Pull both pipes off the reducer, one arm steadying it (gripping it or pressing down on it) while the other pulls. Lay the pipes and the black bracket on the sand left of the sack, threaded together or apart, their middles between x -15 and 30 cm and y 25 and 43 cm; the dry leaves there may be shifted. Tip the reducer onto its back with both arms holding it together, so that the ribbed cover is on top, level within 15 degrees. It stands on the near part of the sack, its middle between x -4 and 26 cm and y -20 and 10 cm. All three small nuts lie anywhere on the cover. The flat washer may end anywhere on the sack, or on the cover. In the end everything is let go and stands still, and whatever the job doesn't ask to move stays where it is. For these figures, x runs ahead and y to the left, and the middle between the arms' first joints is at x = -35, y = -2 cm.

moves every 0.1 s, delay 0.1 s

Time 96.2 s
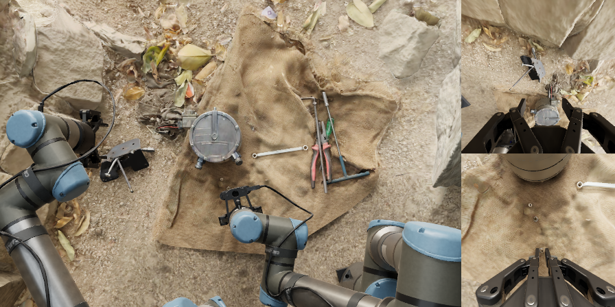C584 R514855244497599513597500526016 L425792291520598506502493600080

hold
R500501501
R500502501
R500502501
R500503501
R501503501
R501503501
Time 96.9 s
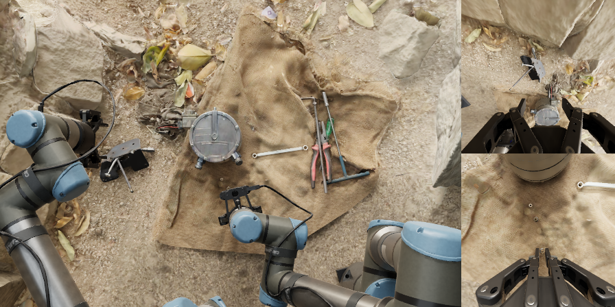C584 R514855244497599513597500526016 L425792291520598506502493600080

R501503501
R500503501
R500503501
R501503501
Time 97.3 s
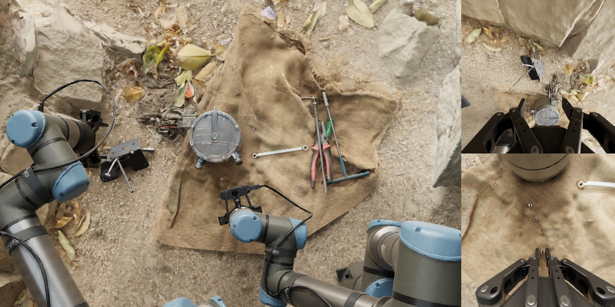C584 R514856244497599513597500526016 L425792291520598506502493600080

R501503501
R501503500
R500502500
R500502500
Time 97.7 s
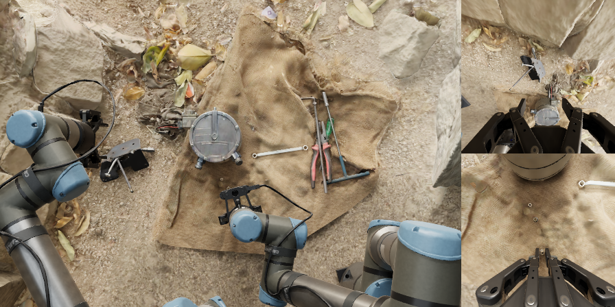C584 R514857244497599513597500526016 L425792291520598506502493600080

R500502500
R500502501
hold
R501502500
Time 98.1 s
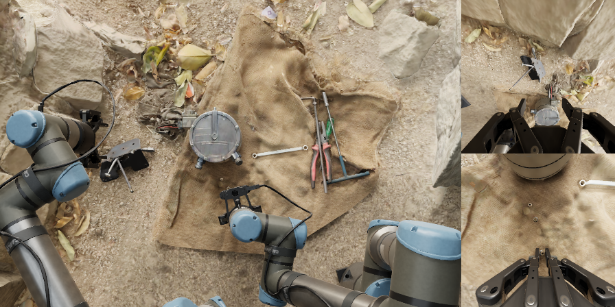C584 R514857244497599513597500526016 L425792291520598506502493600080

hold
R501502500
R500500500
hold
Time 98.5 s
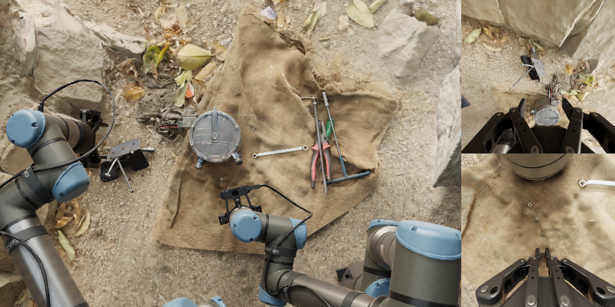C584 R514857244497599513597500526016 L425792291520598506502493600080

R501499500
hold
hold
hold
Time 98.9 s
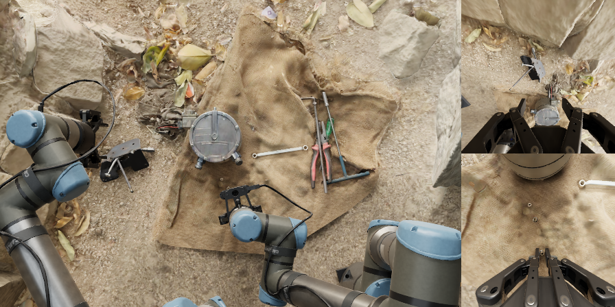C584 R514857244497599513597500526016 L425792291520598506502493600080

hold
R500500500500500500484
R500500500500500500484
R500500500500500500484
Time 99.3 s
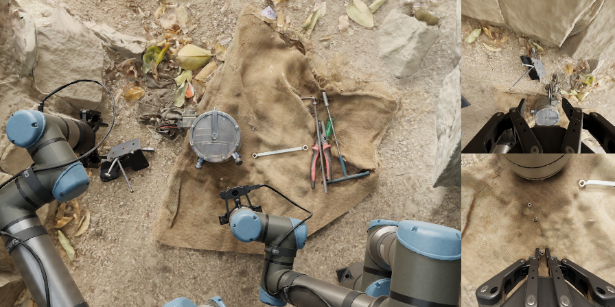C584 R514857244497599513597499526012 L425792291520598506502493600080

R500500500500500500492
R500500500500500500492
R500500500500500500492
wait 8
R500494499
R500488498
R499472502
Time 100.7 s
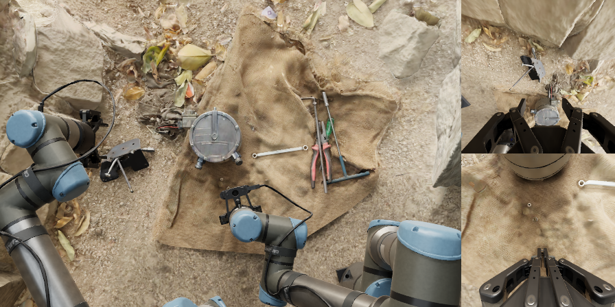C584 R514856244497599513597499526008 L425792291520598506502493600080

R498461506
R495458523
R493465536
R491470546
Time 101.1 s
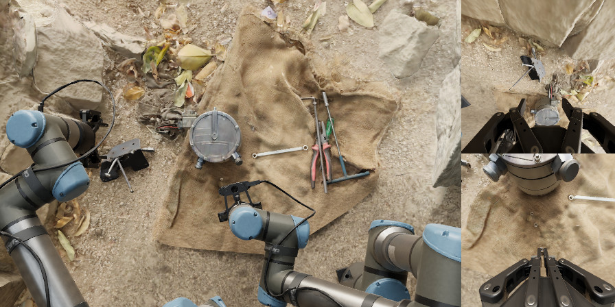C584 R513843249497599513597500526008 L425792291520598506502493600080

R491471545
R491471545
R491471546
R491471546
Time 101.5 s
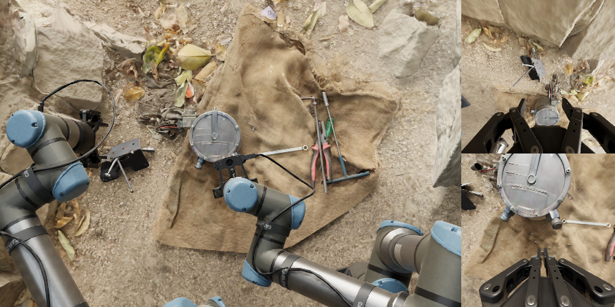C584 R510832266497599513597500526008 L425792291520598506502493600080

R491471546
R495482528
R498493512
R500502499
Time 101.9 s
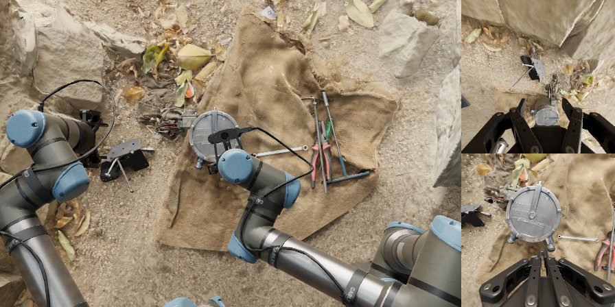C584 R507823279497599513597500526008 L425792291520598506502493600080

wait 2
R494502515
R485506552
R482511587
R487513584
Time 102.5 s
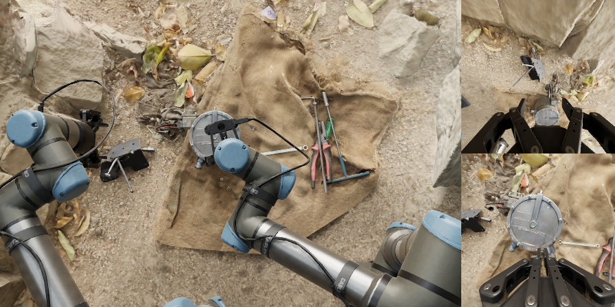C584 R503824290497599513597500526008 L425792291520598506502493600080

R496509546
R500503512
R501501500
hold
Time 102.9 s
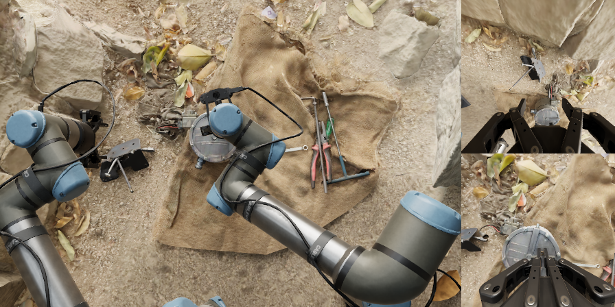C584 R501827306497599513597500526008 L425792291520598506502493600080

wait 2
R500501500
R500502500
R500503500
R500503500
R500503500
R500503500
R500504500
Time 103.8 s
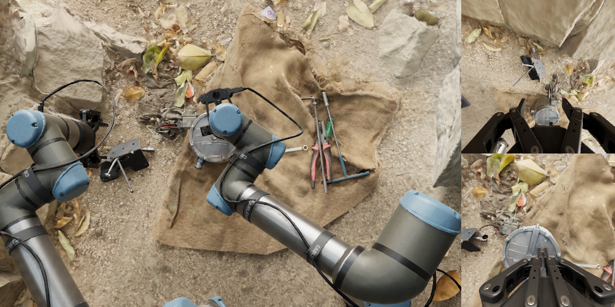C584 R501828306497599513597500526008 L425792291520598506502493600080

R500503499
R500503499
R500502500
R500502500
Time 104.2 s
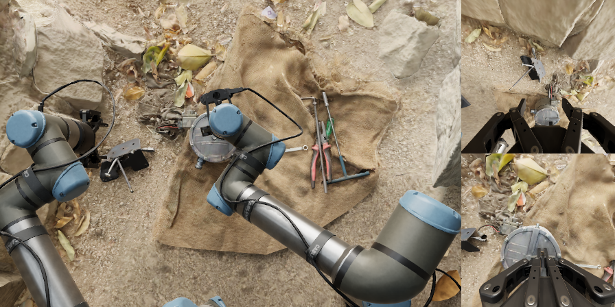C584 R501828306497599513597500526008 L425792291520598506502493600080

hold
hold
R500502500
R500502500
R500502500
R500502500
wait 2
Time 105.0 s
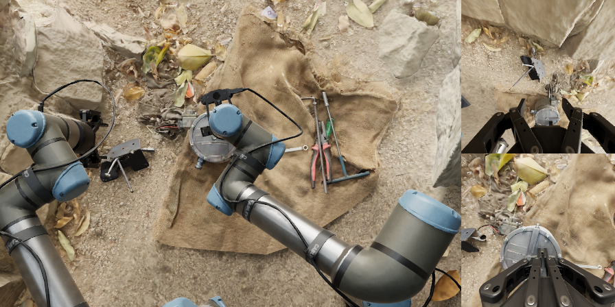C584 R501829306497599513597500526008 L425792291520598506502493600080

R500500500
hold
R500499500
R500498500
R501497501
R500497501
R500497501
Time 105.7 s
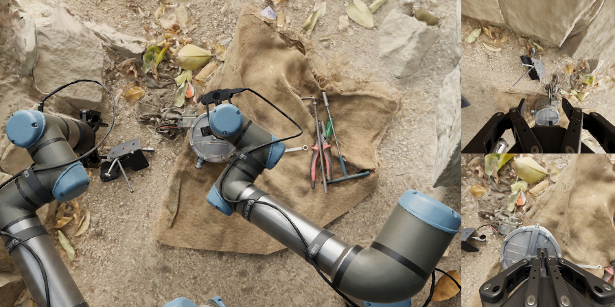C584 R501829306497599513597499526008 L425792291520598506502493600080

R499498500
R500498500
hold
R500498500501500501514 L501498498502508500491
R500498500501500501509 L502496495505516501491
R500497500501500501509 L505493491507520501482
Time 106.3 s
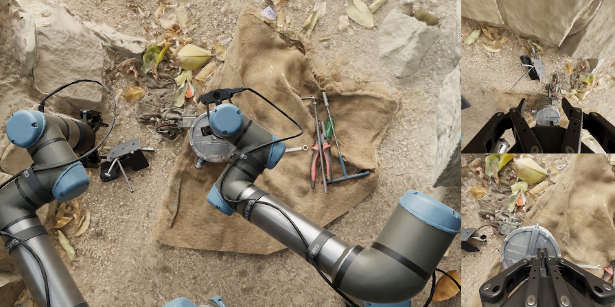C584 R502829306497599513597500526012 L426792290521598507507492599075

R499496500 L506492489507519501490
R500497500 L505493491505513501491
R500491500 L504493489505515501490
R500485500 L505492488505517501491
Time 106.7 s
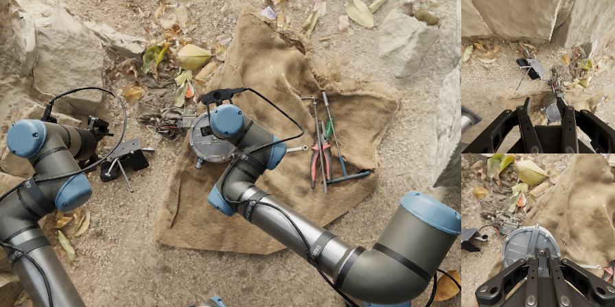C584 R501828306496599514597500526017 L428789287521597509529485594061

R503483498 L505492489505516501482
R506486495 L504494493503510501490
R509488492 L502496495502506501491
R509489492 L502497495502506501500
